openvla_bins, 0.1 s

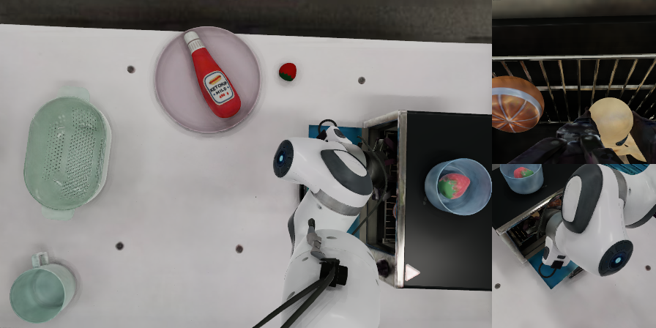R 386 20 955, 81 5 59, 5 -100 2, 29. Camera 1055, 3 -4 -100

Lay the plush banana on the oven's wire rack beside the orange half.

128 128 128 127 128 128 0
